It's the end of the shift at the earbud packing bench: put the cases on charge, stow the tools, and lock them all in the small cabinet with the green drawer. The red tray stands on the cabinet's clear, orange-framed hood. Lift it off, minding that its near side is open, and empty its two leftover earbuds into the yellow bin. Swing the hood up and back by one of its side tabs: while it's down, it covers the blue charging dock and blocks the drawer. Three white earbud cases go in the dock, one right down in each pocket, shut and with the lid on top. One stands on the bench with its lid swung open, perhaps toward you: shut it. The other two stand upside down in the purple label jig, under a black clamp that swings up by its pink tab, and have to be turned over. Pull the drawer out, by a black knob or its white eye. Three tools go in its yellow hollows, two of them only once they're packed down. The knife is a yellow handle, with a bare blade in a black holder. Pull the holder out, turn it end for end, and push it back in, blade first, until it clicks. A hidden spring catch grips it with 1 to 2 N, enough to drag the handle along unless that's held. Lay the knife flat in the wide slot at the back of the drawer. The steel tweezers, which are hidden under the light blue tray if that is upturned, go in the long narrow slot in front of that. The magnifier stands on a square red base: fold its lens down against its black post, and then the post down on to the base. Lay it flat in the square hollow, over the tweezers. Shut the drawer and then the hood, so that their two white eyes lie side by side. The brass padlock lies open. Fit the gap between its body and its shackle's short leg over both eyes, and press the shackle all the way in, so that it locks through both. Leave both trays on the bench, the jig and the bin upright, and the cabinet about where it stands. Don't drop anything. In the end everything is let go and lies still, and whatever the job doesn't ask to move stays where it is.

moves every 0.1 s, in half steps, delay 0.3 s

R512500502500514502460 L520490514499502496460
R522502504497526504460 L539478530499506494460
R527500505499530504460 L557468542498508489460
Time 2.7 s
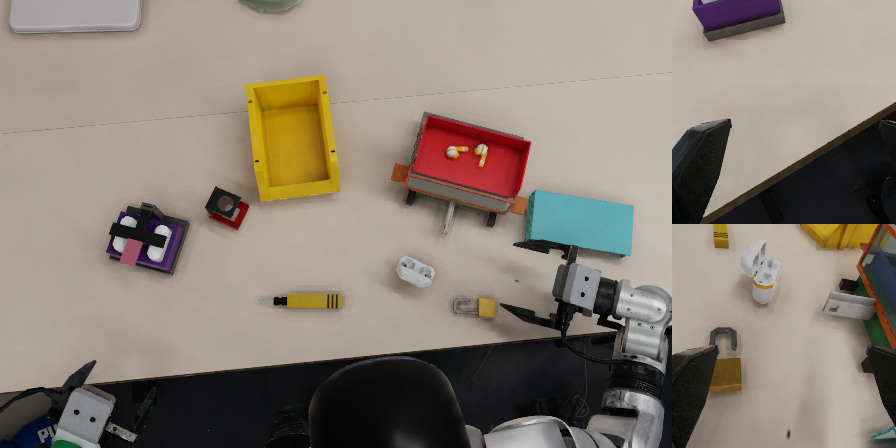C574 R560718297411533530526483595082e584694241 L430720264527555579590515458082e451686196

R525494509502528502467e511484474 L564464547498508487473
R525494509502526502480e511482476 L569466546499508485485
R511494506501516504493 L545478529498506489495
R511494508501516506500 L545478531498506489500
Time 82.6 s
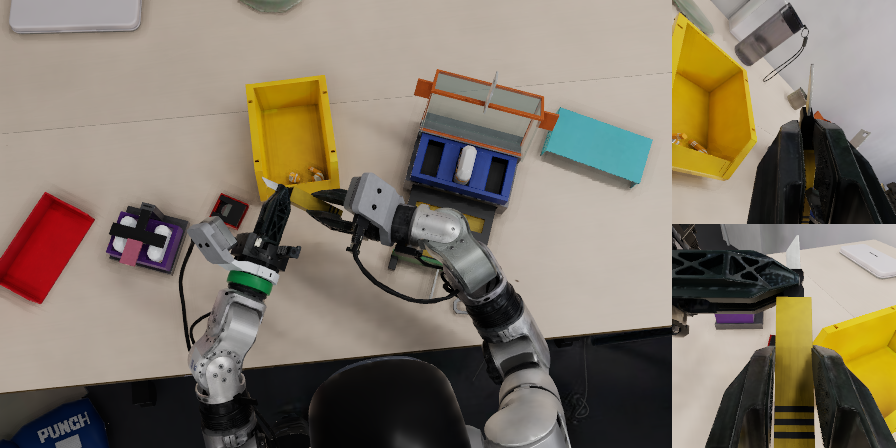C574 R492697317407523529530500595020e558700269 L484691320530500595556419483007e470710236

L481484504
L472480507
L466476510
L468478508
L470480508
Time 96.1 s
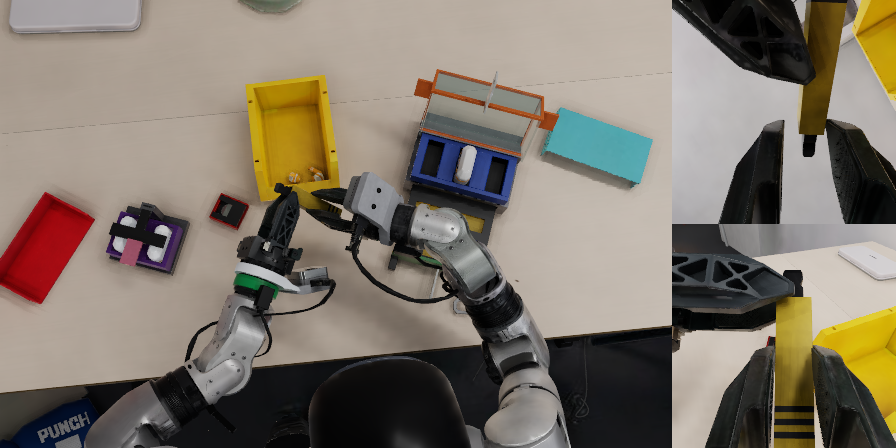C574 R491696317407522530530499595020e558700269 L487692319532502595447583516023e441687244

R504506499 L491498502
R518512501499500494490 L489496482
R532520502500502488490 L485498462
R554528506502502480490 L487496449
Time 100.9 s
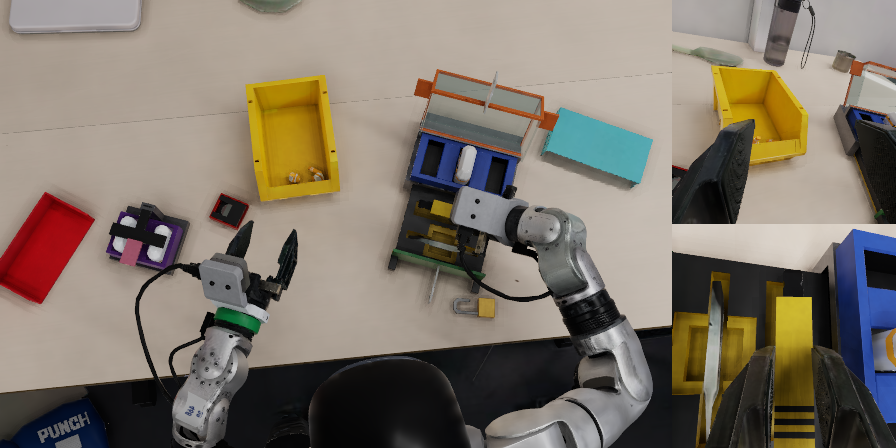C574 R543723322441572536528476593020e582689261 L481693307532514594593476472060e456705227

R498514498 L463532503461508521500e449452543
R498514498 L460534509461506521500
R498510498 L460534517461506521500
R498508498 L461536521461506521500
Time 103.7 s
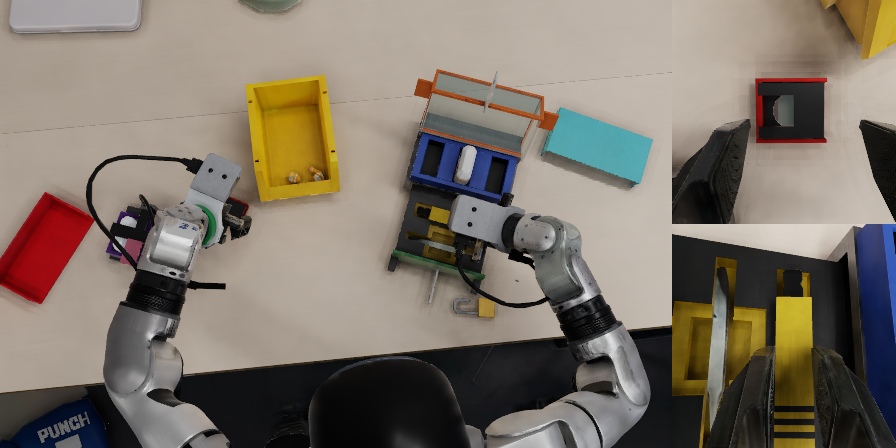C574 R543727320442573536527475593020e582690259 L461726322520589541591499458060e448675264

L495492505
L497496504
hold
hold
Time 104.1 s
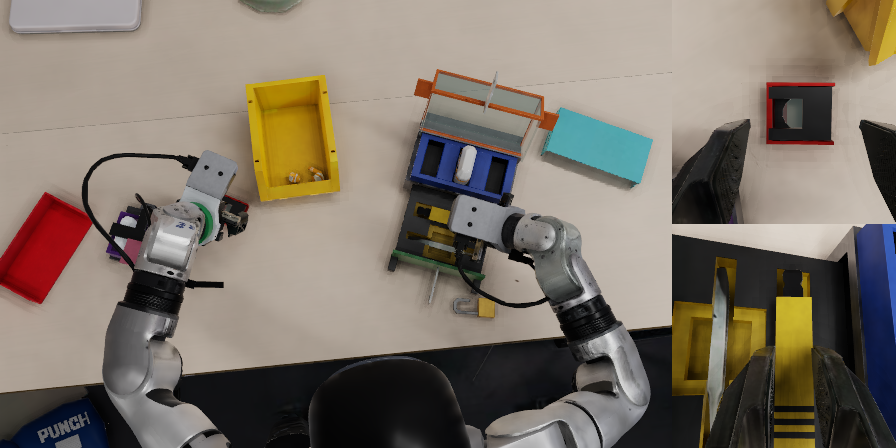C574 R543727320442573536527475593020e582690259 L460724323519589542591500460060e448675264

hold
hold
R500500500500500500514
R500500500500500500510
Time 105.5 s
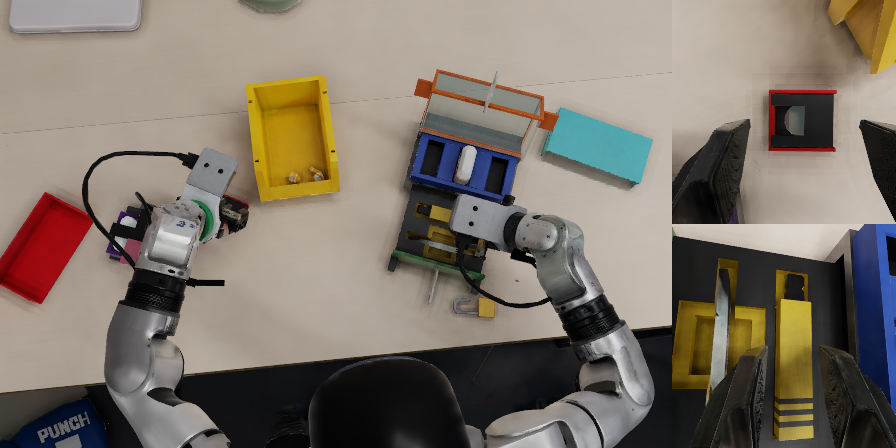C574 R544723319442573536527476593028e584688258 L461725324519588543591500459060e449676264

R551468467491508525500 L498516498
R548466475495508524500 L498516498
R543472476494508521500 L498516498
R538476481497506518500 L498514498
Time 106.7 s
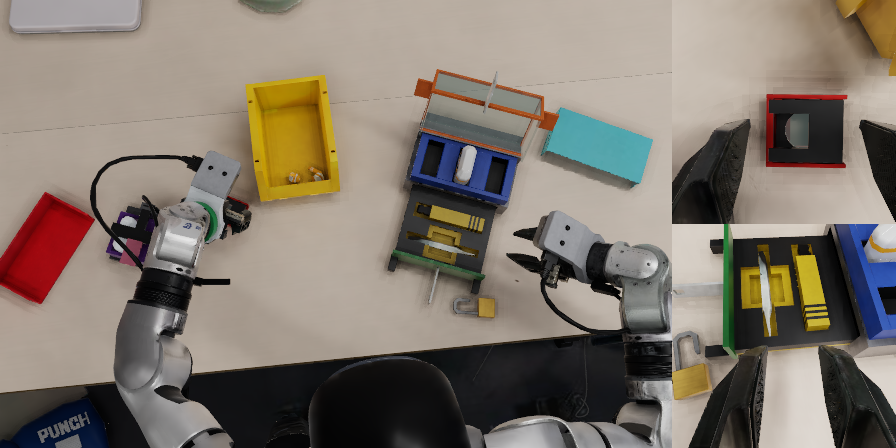C574 R562714307429562533539496592028e590684245 L461730325519588544592500460060e450678265

R513494494498504508500 L499510496
R509494498e505488493 L499508496
R504496499e505488497 L499506496
L499506496
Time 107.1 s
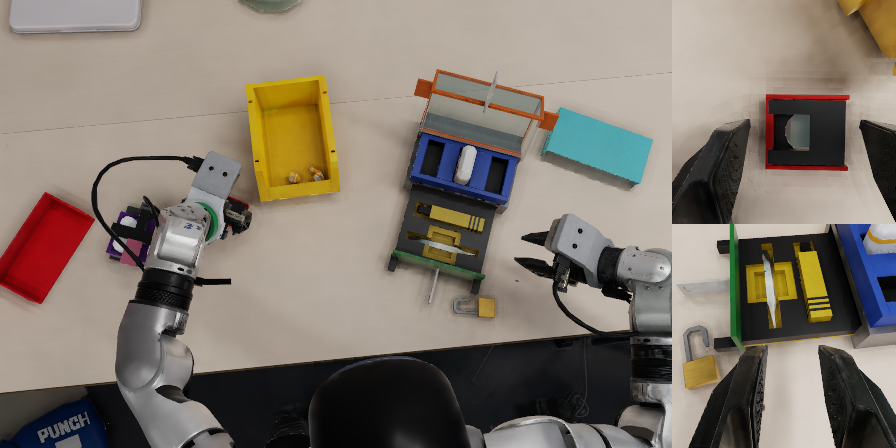C574 R564714305427560533540499592028e590683245 L461730325519588544592500460060e450678265

L501506496
L501506496
L500504498
hold
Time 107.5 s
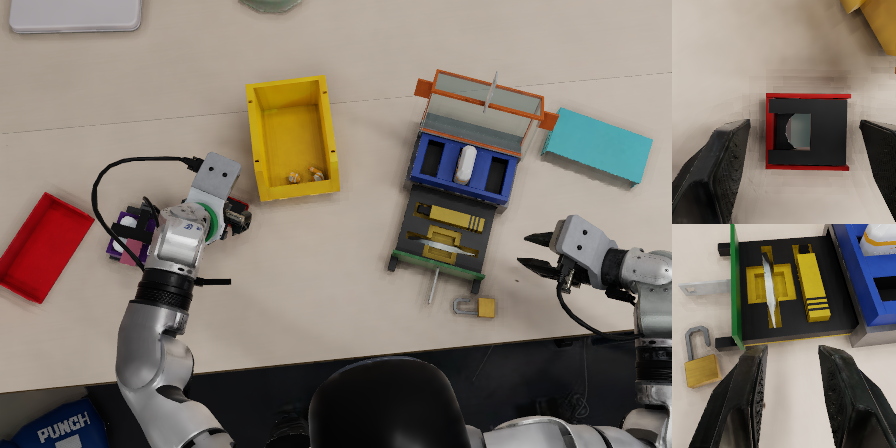C574 R564713305427559533540499591028e591682244 L461731325519588543592500460060e450678265

hold
hold
hold
L500500500500500500460
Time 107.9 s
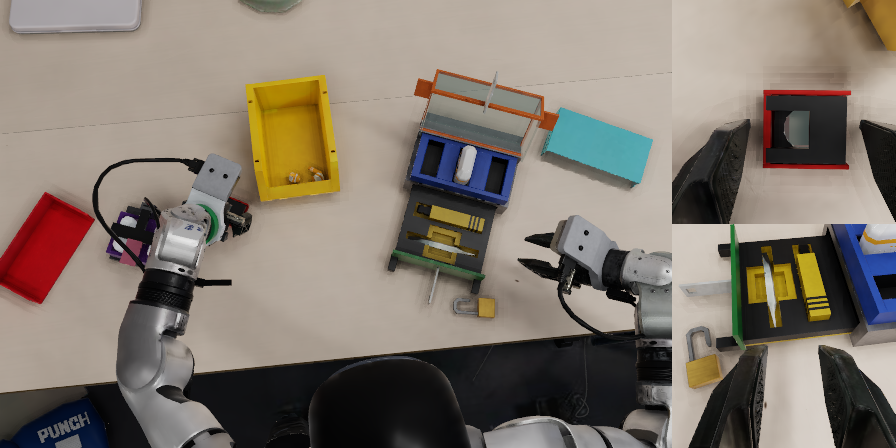C574 R565713305426559533541500591028e591682244 L461731325519588543591500460060e451678265

L500500500500500500460
L500498500500500500460
L500498500500500500460
L500500500500500500460
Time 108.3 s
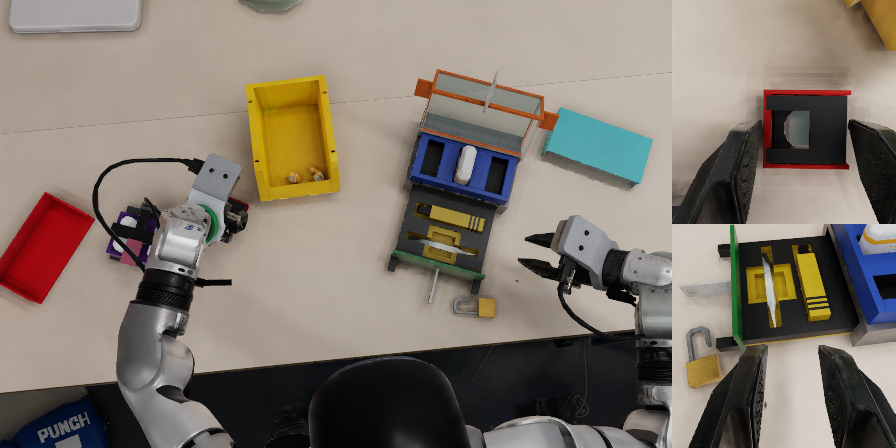C574 R565713305426559533541500591028e591682244 L461731325519588543591500460046e451678265

L500498500500500500460
L500478498
L503456496
L524446480
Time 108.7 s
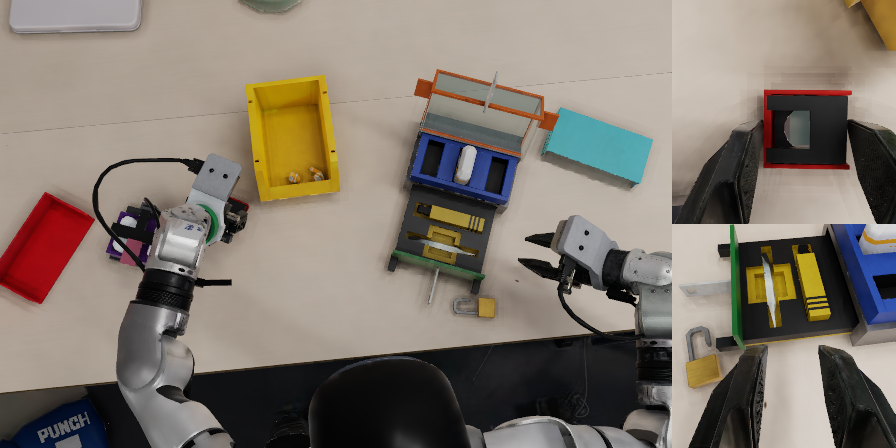C574 R565713305426559533541499591028e591682244 L461731325519588543591500460046e450678264

L546448464
L551458457
L572446475499500494490
L588432499499498494490
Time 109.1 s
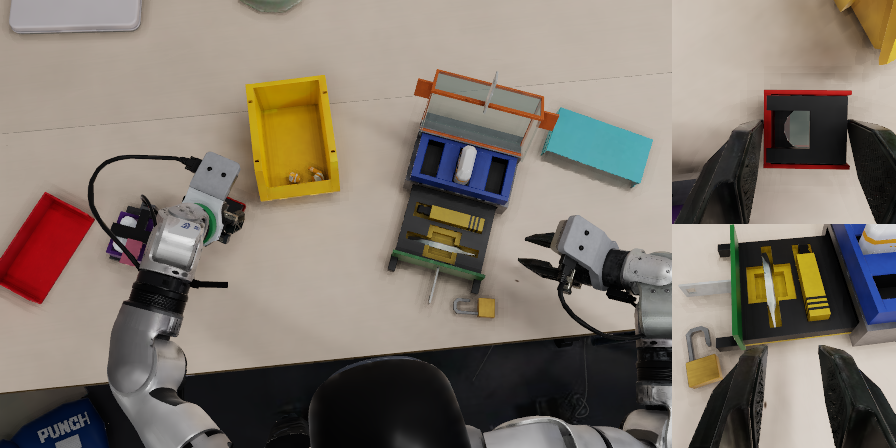C574 R565713305426559533541499591028e591682244 L463725321517589542592502460046e449677264

L591438511498496491490
L582452516498496491490
L566464519495494495490
L577476511495496493490
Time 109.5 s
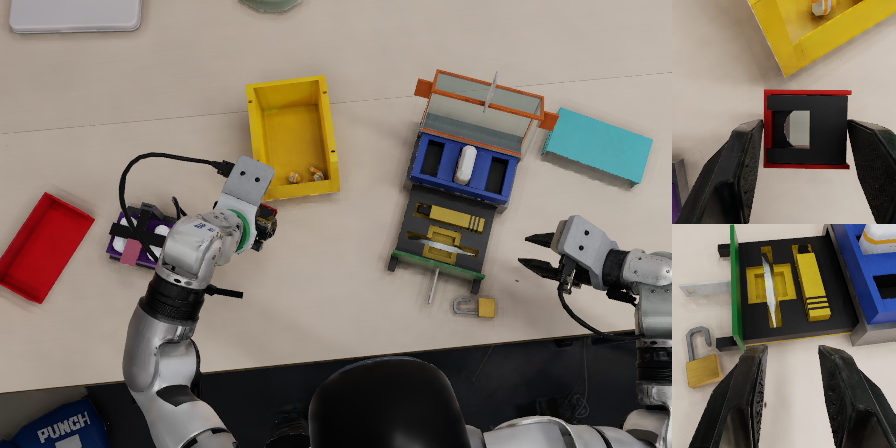C574 R565713305426559533541499591028e591682244 L478716320519588542592499460046e454679267

L578484505495496495490
L590490499496498491490
L583488502497496493490
L584490500499496494490e543492510
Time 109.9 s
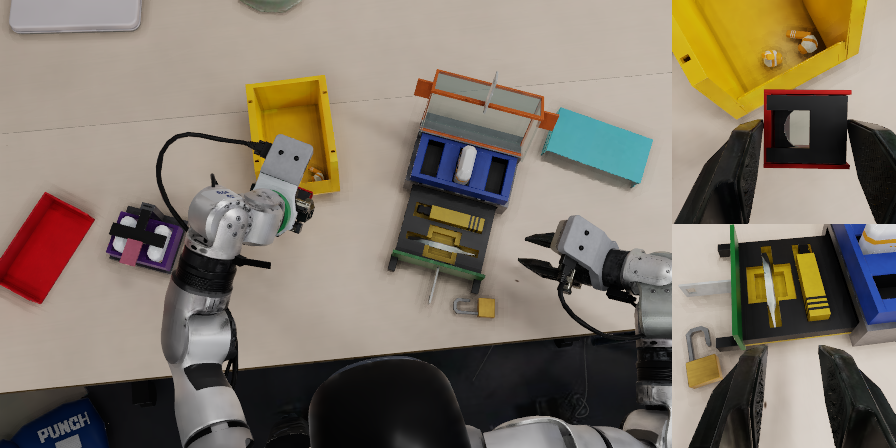C574 R565713305426559533541499591028e591682244 L490712322519589541593497463046e464677273

L584492498499496494490e541490508
L555494498
L563500492497498495490
L567500492
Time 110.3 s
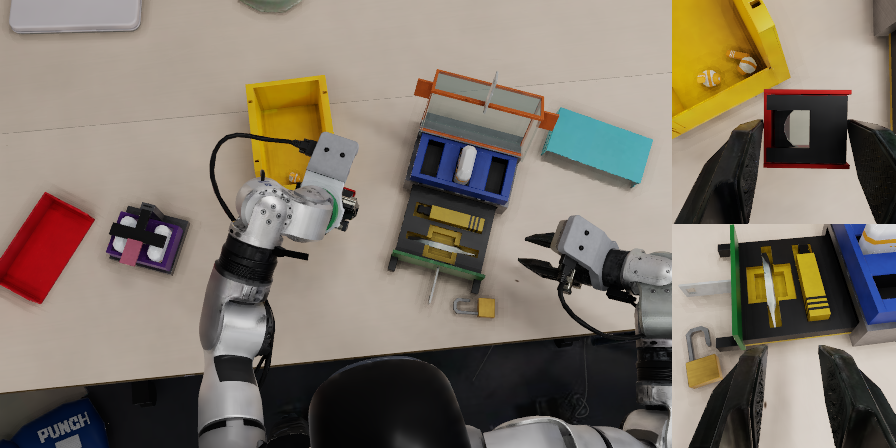C574 R565713305426559533541499591028e591682244 L503711323519589541594496466046e473677275

L586502488499498494490
L582508485499496496490
L576516484498494498490
L575518482
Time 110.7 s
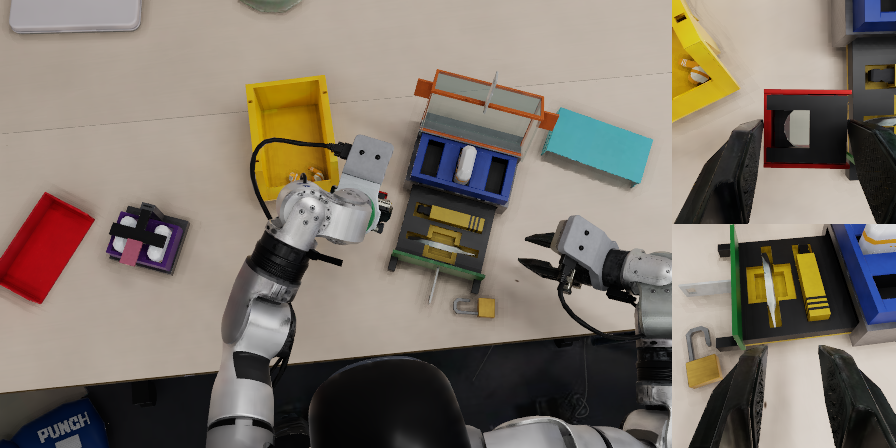C574 R565713305426559533541499591028e591682244 L516711321522589539594492466046e480677275

L545510490e539508489
L539514489502496498490e533516486
L540520483
L543524480
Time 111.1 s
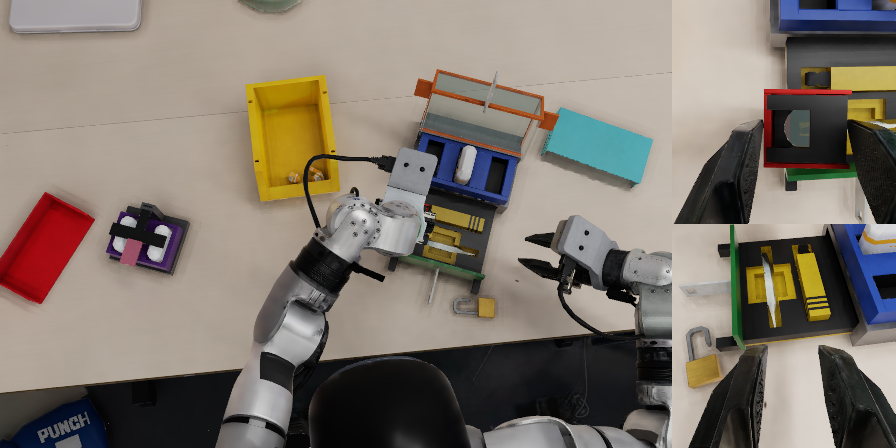C574 R565713305426559533541499591028e591682244 L529714317522590538594490468046e488678274

L538518485502498498490
L531510488
L525512488
L523512488
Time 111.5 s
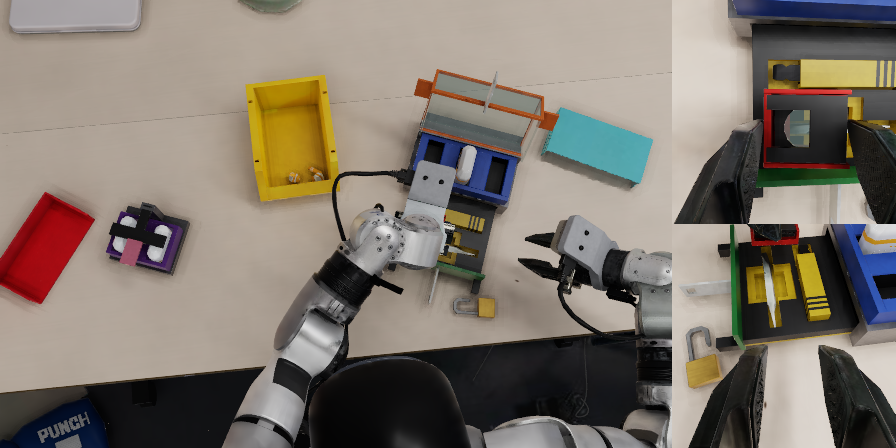C574 R565713305426559533541499591028e591682244 L535718315522589539595489471046e493680272

L523510486500502498490
L519508487
L518508489
L520506490
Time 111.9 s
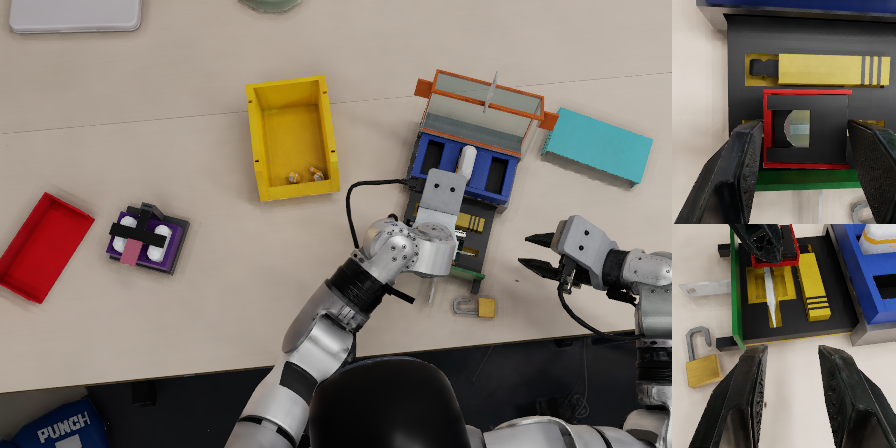C574 R565713305426559533541499591028e591682244 L538720313522589539595489472046e495681270

L521508488500502498490
L516506489
L512502492
L509500496
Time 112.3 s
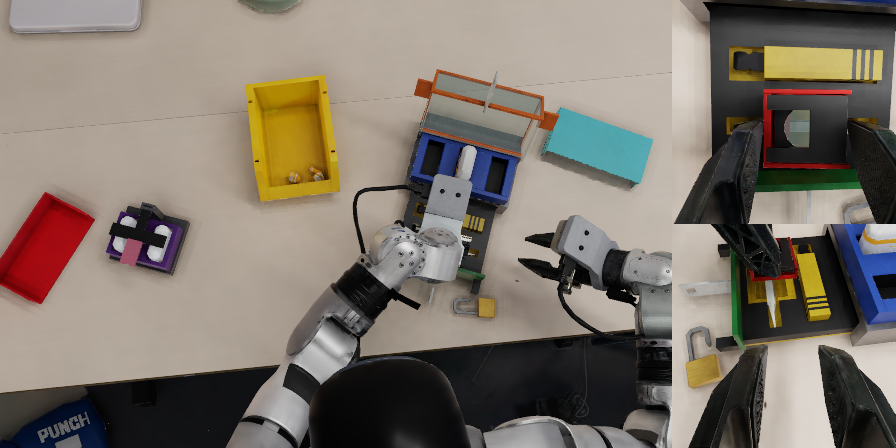C574 R565713305426559533541499591028e591682244 L540722312522589539595488472046e496682270

L509498496
L509498496
L509498496
L507498497
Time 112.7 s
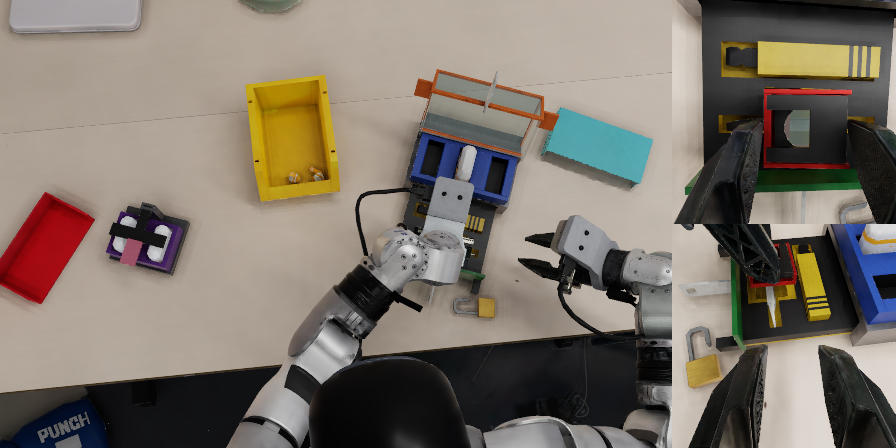C574 R565713305426559533541499591028e591682244 L540723312522590539595488473046e497682269

L505498497
L504498499
hold
hold
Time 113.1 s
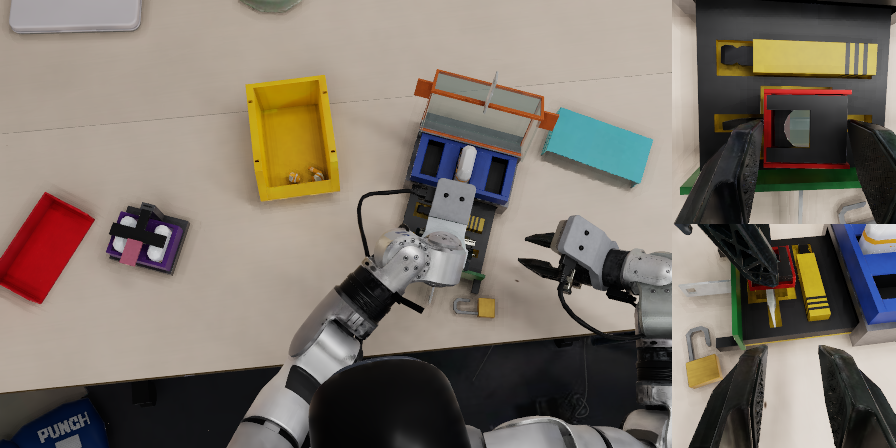C574 R565713305426559533541499591028e591682244 L541722311523589539595488471046e497682269

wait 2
L500508500498500502490
L500516498497500504490
L498516500
L498514502
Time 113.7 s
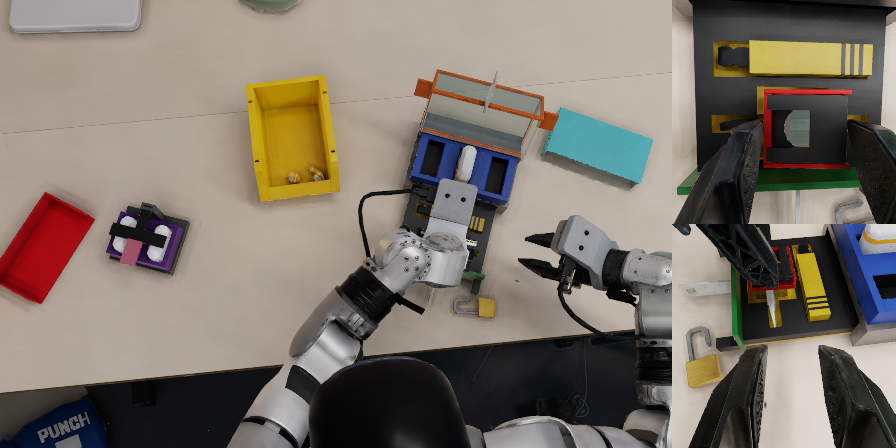C574 R565713305426559533541499591028e591682244 L542723311523589538595488471046e497682269

L497514504
L498514502
L498510502
L498506500
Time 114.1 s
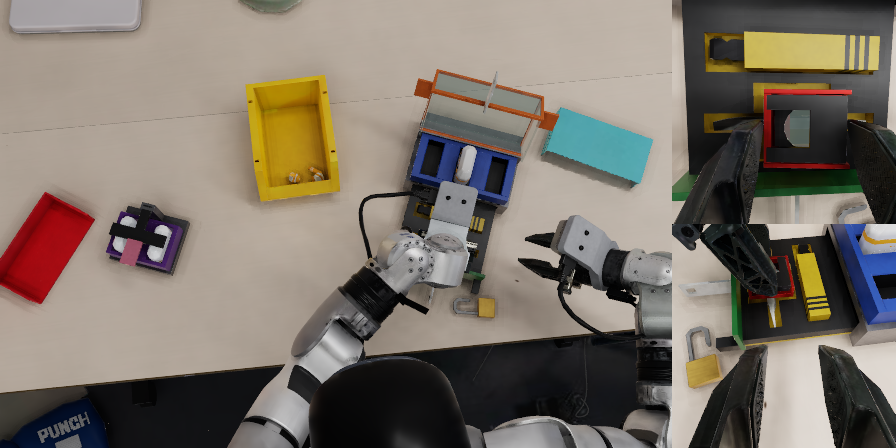C574 R565713305426559533541499591028e591682244 L542725311522590538595488471046e498682269

L494504501
L491502502
L491500502
L489500504
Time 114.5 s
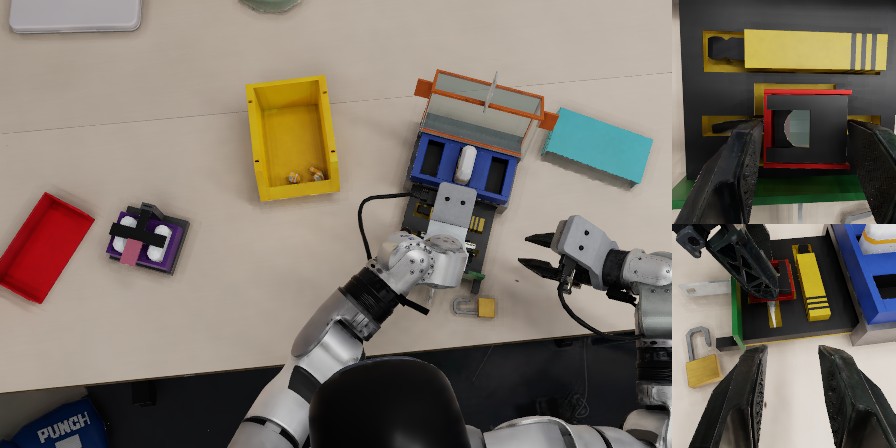C574 R565713305426559533541499591028e591682244 L541726311522590537595488471046e497682269

L494500501
L494500501
hold
hold
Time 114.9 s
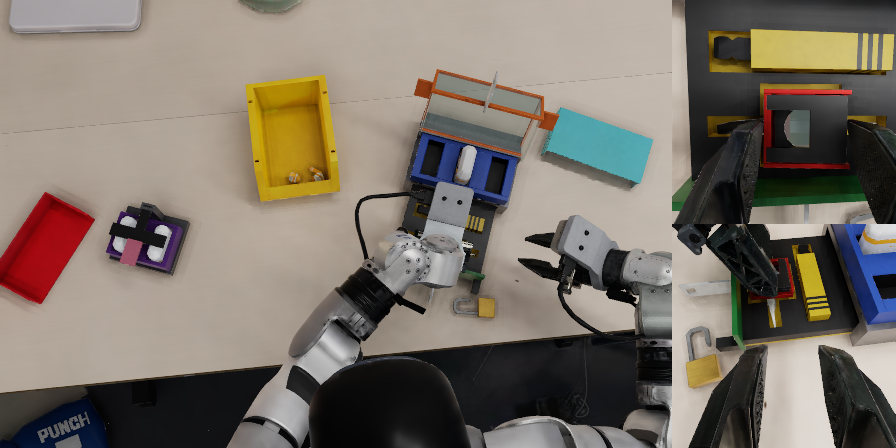C574 R565713305426559533541499591028e591682244 L540726311522590538595489471046e497683269

hold
L498502502499498504490
L498502502502498509490
L496504501504498511490
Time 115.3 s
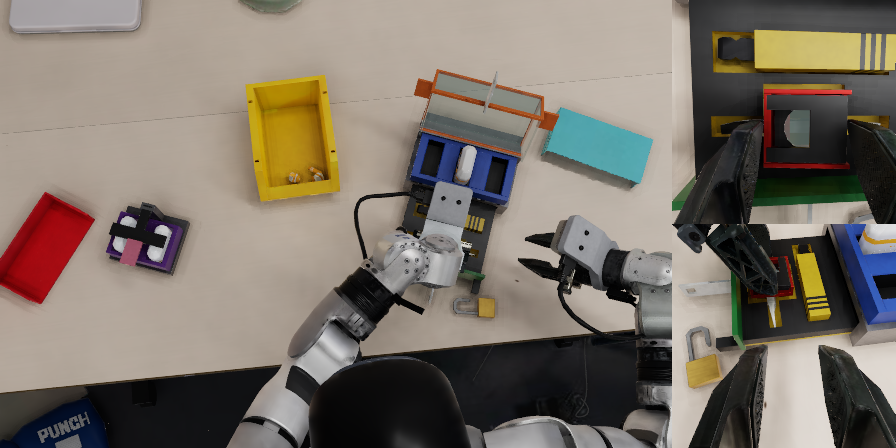C574 R565713305426559533541499591028e591682244 L540726311522590538595489471046e497683269

L498504502506498511490
L497502504504498509490
L497502504503500507490
L497500504
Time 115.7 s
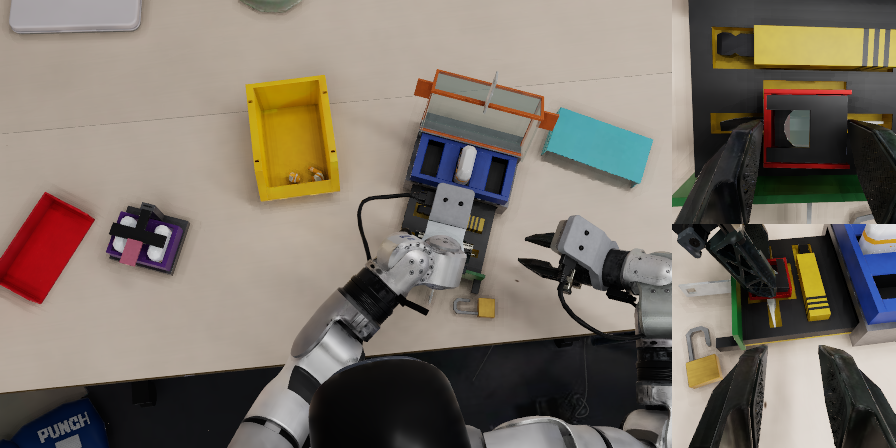C574 R565713305426559533541500591028e591682244 L540727311518590539596493472046e498682269

hold
hold
hold
hold
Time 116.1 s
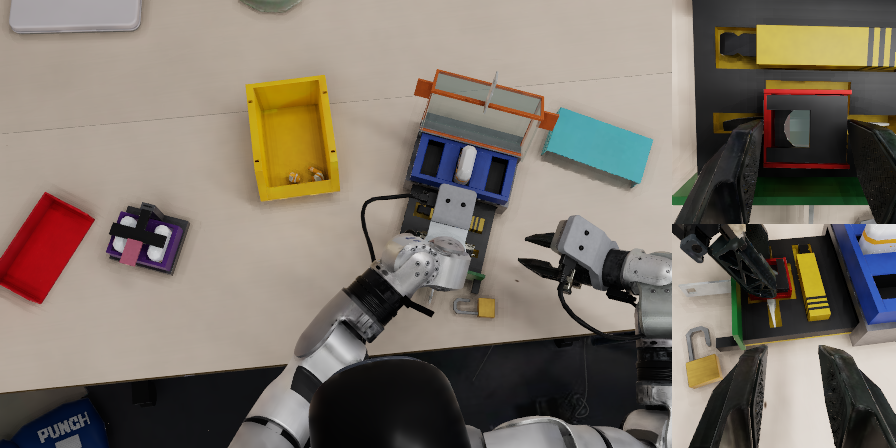C574 R565713305426559533541499591028e591682244 L540727311516591539596495472046e499682269

R500500500500500500472 L500498502502500500514
R500500500500500500472 L500500502502500500509
R500500500500500500486 L500500502500500500507
hold
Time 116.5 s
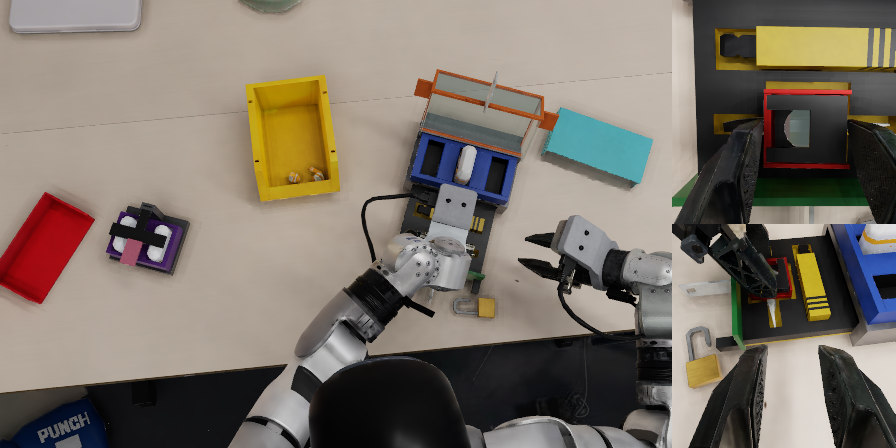C574 R565713305426559533541500591014e591682244 L540727311516591539596496472046e499681269

hold
hold
R491502496498504498500 L500482498
R483506493498508498500 L500462498
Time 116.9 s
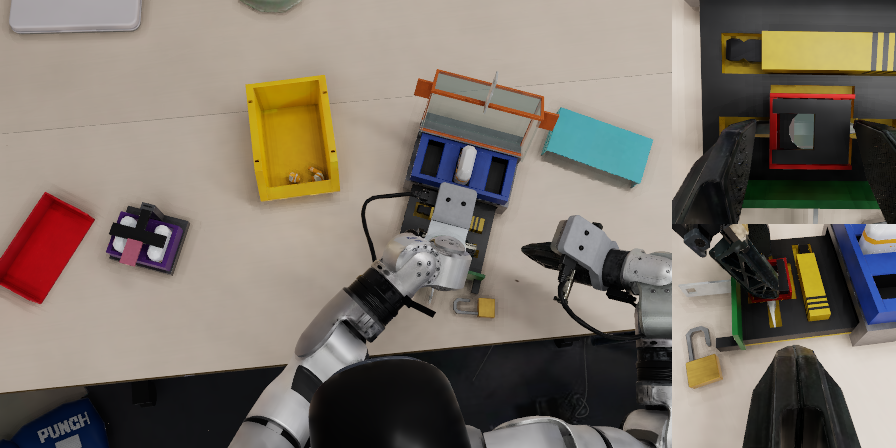C574 R565713305426559533541500591000e591682243 L539727312515590540596497472054e499681269

R469506490498512498500 L483444495507500495500
R463504493500518500500 L467438492516500493500
R463504491500518500500 L447440492524500490500
R465504491500516500500 L440440495532502492500
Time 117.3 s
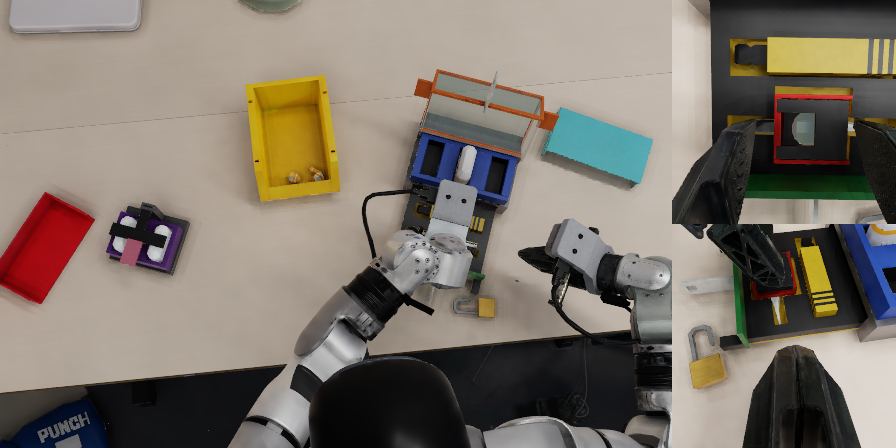C574 R563715304429561535545500589000e591682241 L538723311514590541596498472054e497683268

R469502492500514498500 L438444492532504490500
R469504492500514498500 L438446492532504490500
R469506490500514500500 L443454481528506491500
R469508490500516500500 L452462473525506488500
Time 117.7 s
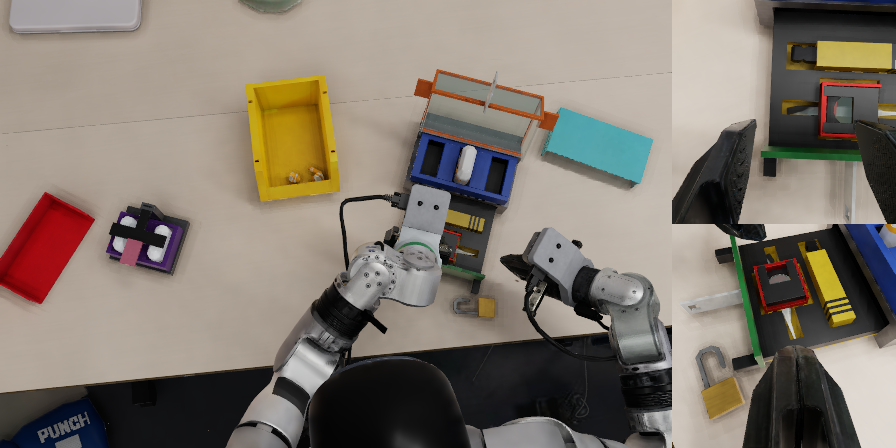C574 R557716302434562542553500584000e590684237 L526714311517581556597498474054e487691266

R479506492498510500500 L476474479516506491500
R478506490496508499500 L466476485516504491500
R476508489496510499500 L445474491518500491500
R470510486498512500500 L424472492522498492500
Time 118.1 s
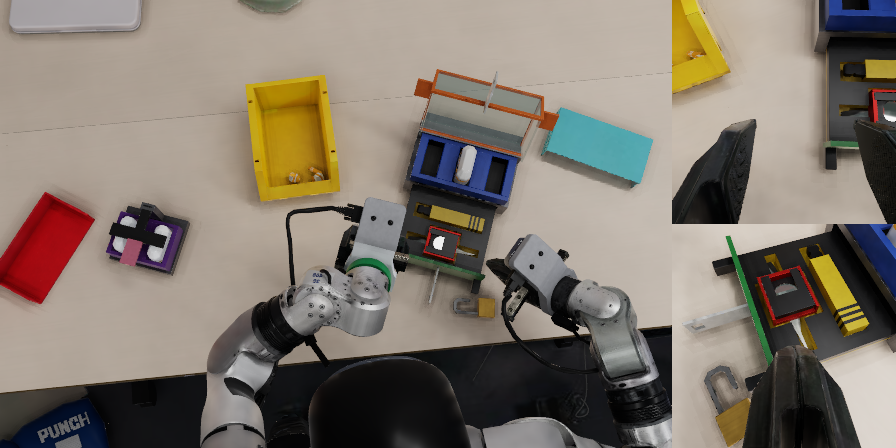C574 R552717301438562548561499579000e589686235 L515708309519571568596501473054e470693265

R476508489498508500500 L452474495518500493500e437490476
R478506490498506500500 L450476495517502495500e432482473
R478508490498508500500 L438480494515500495500
R474508489498510500500 L426480492518498493500
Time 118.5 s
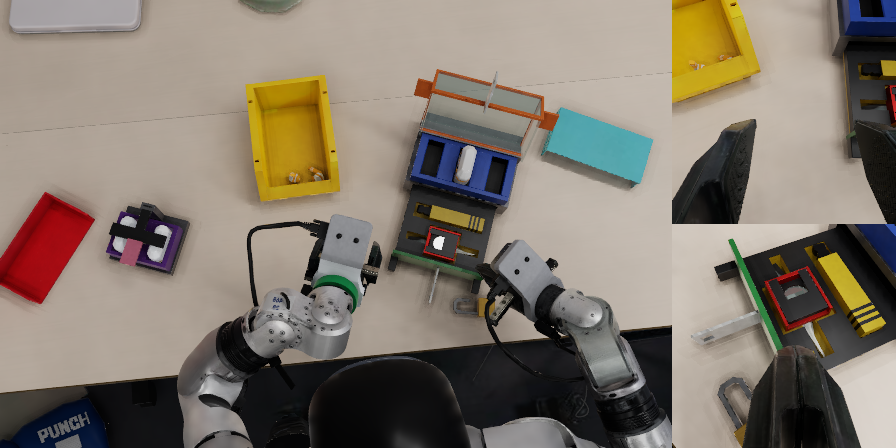C574 R549718299442563551566499575000e588688234 L505704307522563575596500472054e460694259

R479506492498506500500 L449480498516498493500
R481506490498504500500 L445482500515498495500
R483506491498504500500 L431486499513498496500
R480506490498506502500 L409488497514496501500
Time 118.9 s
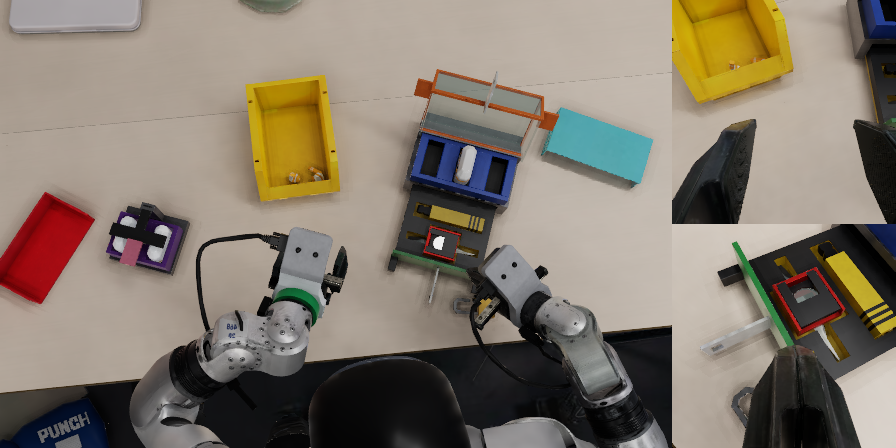C574 R546719299446564554570499571000e586690234 L494703305523557579596500472054e448692251

R483504493 L441484501513498498500
R489504494e504494501 L438482502515498499500
R493502495e508490502 L429486501515498499500
R491500494 L407486498516494501500
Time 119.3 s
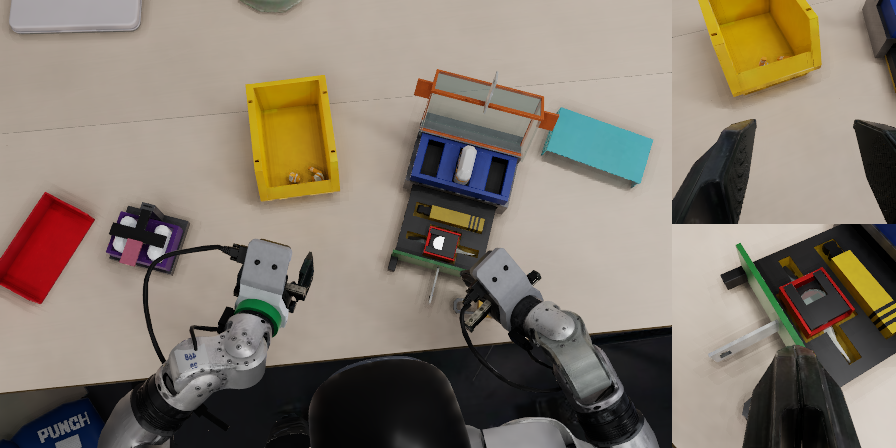C574 R544720298448564556573499569000e585691234 L483702303524552582596499472054e442690239

R493502497 L436482504514496501500
R494502497 L432480505514496501500
R496502497 L420486501514496501500
L401492495514494503500
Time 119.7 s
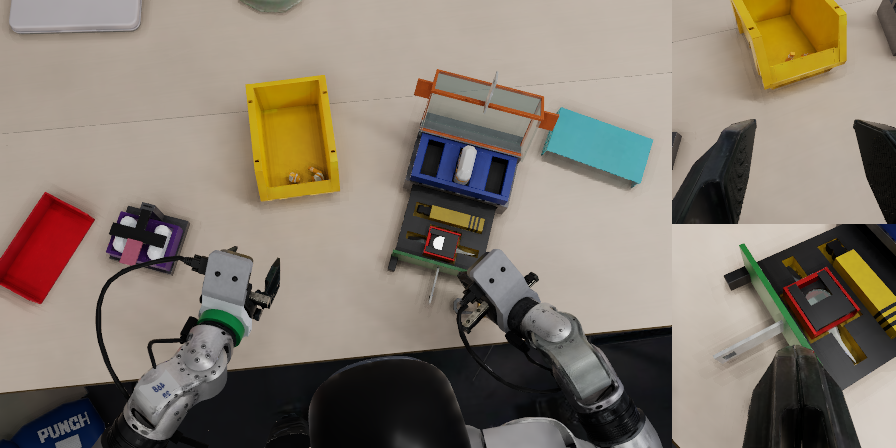C574 R544720297448565556572499569000e586690234 L473702302526548584596499471054e439688227

L426482504514496503500
Re508488502 L426484504514496503500
Re508488502 L419492499512496502500
L400500493512494502500
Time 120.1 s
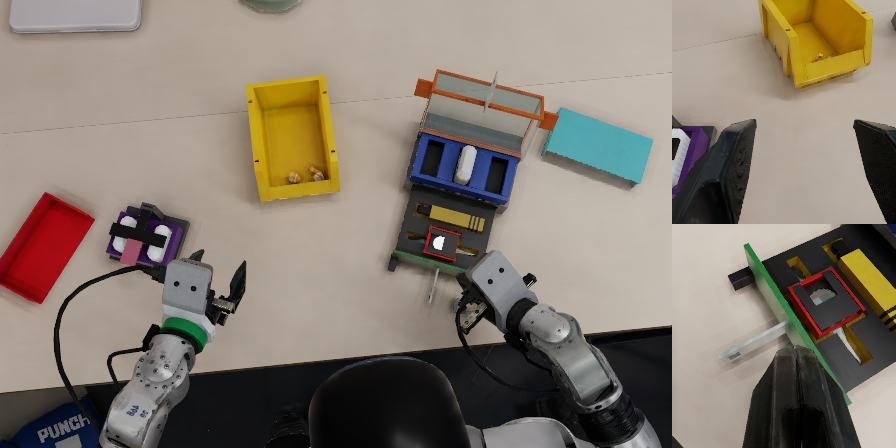C574 R543720297447565555572500569000e586690234 L462702301526543587596498472054e438686219

L425496496509496504500
L428506494509496504500
L424518492510496502500
L409530489510494502500
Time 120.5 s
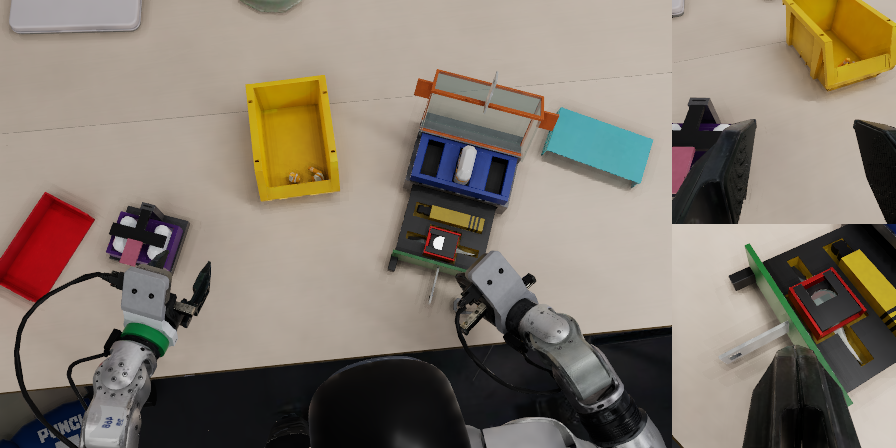C574 R543720297447564555572500569000e587689234 L450702300527537589596498472054e439685215

L434520492507496503500
L445532491504496503500
Re507488503 L451538491504498503500
Re509486504 L449542490
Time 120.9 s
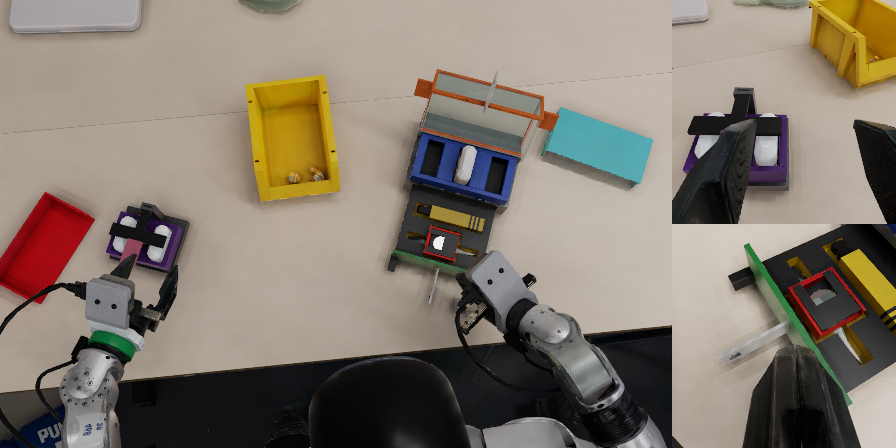C574 R543720297447564555572500569000e587689234 L439706300526532591596499473054e440687214

L455540489503496505500
L463528491
L469524492
L475520491
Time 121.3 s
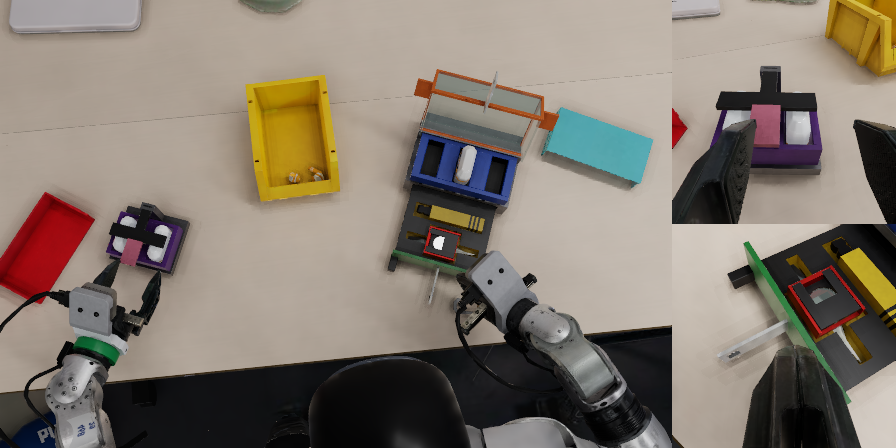C574 R543720297447565555572500569000e588688234 L433712299526529592596499473054e442690216

L477520492
L479518492500498502500
L479514492
Re507488503 L479516492
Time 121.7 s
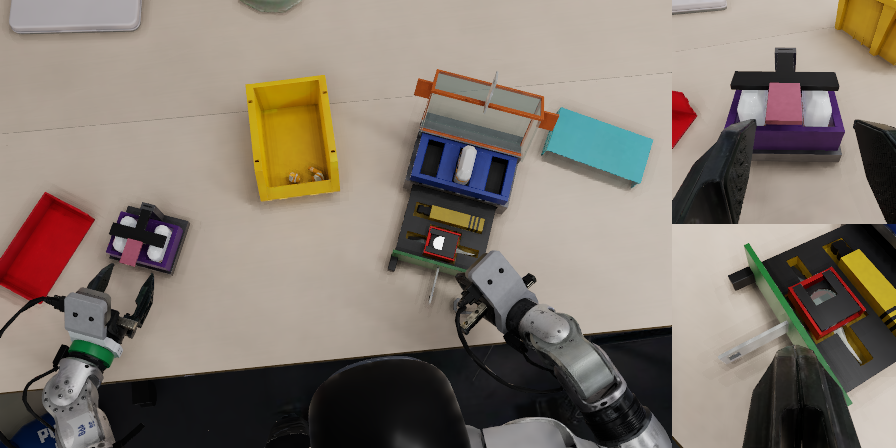C574 R543720297447564555572500569000e588687234 L431716299526528592596500473054e442692218

Re507486503 L479516492
L483510493
L485506491
L489502494
